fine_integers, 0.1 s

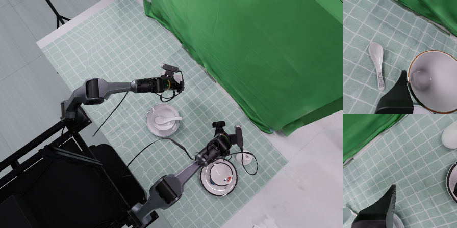R 493 -251 177, 34 10 -94, -46 -85 -26, 98. L 502 97 123, 52 6 -85, 44 -87 20, 70. Camera 195 -275 1318, 16 21 -97, 79 -61 0
49346,-25099,17685,-28156,7642,-4490,9787,50173,9719,12307,28542,7618,8258,7032

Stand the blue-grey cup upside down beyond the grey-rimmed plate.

47757,-22296,19968,-27551,4503,-4175,9810,49615,8846,15412,26790,8243,6607,3008
